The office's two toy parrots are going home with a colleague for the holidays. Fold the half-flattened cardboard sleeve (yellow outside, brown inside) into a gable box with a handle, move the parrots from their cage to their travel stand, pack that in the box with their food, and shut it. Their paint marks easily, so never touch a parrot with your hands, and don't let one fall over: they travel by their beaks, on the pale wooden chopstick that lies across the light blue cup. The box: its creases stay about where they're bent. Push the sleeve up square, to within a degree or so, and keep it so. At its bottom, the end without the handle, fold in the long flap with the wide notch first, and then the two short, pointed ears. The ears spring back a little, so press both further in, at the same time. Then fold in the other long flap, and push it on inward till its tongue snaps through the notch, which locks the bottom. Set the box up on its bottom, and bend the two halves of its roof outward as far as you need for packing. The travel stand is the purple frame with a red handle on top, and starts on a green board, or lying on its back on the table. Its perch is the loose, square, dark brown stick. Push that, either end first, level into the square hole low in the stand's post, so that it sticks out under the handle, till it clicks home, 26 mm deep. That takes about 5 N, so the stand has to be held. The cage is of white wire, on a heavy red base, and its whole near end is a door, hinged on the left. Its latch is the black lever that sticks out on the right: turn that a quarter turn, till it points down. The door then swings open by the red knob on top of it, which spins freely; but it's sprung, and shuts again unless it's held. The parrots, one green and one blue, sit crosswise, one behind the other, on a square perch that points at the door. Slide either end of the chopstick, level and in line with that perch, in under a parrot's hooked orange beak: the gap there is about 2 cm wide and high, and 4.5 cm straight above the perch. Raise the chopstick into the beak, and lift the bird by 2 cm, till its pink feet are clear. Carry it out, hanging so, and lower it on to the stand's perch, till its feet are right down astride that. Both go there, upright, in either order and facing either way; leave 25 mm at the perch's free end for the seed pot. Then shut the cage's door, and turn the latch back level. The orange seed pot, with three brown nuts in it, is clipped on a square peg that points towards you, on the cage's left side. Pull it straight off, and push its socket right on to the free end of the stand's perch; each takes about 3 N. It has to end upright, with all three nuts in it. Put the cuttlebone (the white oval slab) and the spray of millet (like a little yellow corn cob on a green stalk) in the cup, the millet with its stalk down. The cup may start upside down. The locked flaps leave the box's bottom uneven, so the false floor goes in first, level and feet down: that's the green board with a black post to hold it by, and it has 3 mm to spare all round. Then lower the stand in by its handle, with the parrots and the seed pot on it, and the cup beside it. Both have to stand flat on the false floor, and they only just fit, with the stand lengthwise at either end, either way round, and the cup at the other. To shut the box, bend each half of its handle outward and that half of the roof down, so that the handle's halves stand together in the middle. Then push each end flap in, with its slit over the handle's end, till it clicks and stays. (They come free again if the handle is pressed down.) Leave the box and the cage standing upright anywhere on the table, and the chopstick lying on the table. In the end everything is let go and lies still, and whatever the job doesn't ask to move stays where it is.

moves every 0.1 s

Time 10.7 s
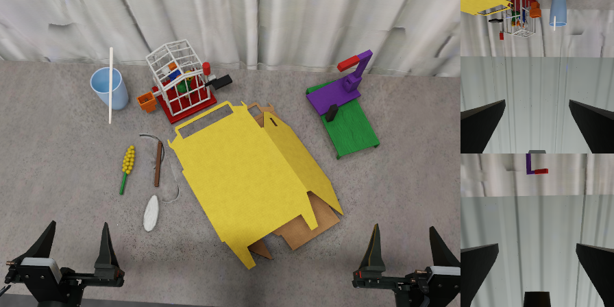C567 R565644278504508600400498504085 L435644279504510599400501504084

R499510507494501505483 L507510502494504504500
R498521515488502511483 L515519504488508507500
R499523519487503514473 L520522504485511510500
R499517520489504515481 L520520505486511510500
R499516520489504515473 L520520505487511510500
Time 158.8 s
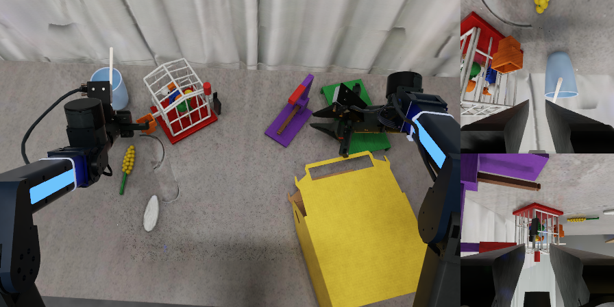C567 R541682345417551524473501404026 L428684353497564577400500497021

R487489478501489500500 L472507510500489500500
R485491478500490500500 L488505503499495500500
R481489474500488500500 L498503500
R476487469500486499500 L501503500
R473489468500485499500 L500503500
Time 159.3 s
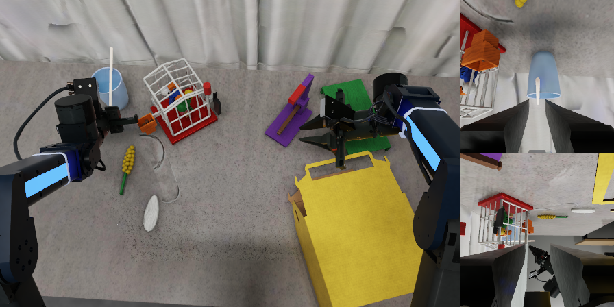C567 R532677333415552508492502400026 L422685355492564577401500490021

R473491469500486498500 L500503500
R473491470500486498500 L500503500
R483494480500491499500 L500503500
R483494480500491499500 L500503500
R480493476500489499500 L500503500
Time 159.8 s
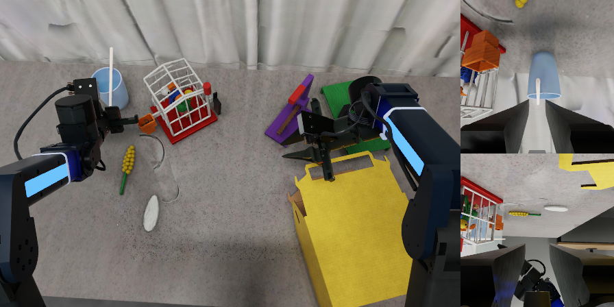C567 R522674323417555493510502401026 L423685354492564577401500490021

R475491473500487499500
R480493479499490499500
R485495482499493499500
R489495484499494499500
R488494485500494500500
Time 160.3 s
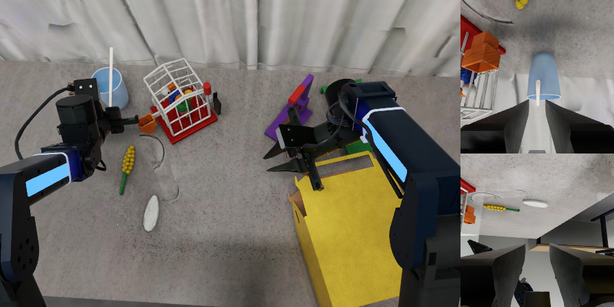C567 R513671314420557481524502403026 L422685354492564576401500489021

R489495486499494500500
R491496489499495500500
R494496491499497500500
R494496493500497500500
R494496493500497500500
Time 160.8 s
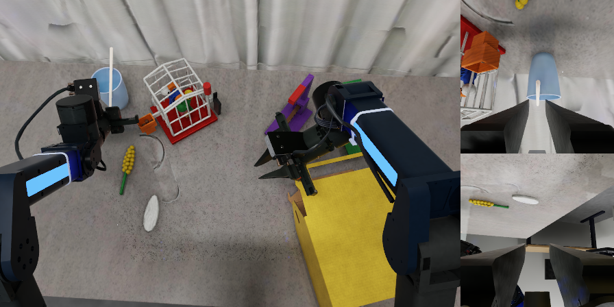C567 R509670310422558476531501405026 L422685354492564576401500489021

R494497492499497500500
R494496492499497500500
R496497495
R498497497
R500497498
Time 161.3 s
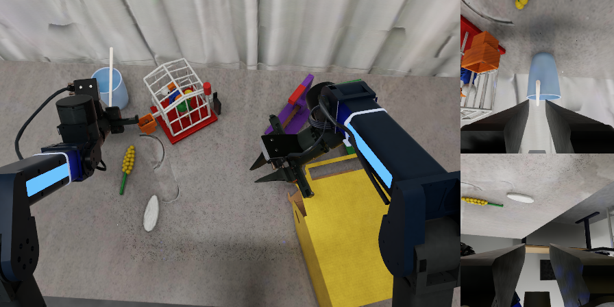C567 R507670308423558473534501406026 L422685354492564576401500489021

R500498498
R500498498
R500498499
R500498498
R500498498
R500498498
R500498498
R500498498
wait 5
L500506502
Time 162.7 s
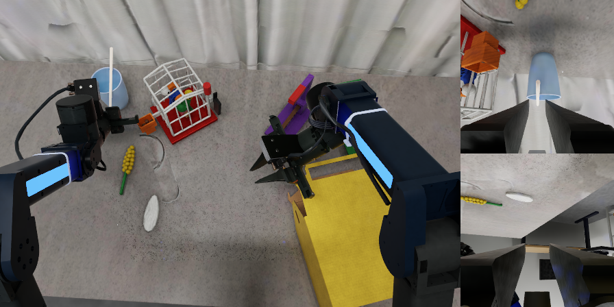C567 R507669308423558473534501406026 L422686355492564576401500489021

L499510503
L499512503
L499509503
L500506502
L500506502
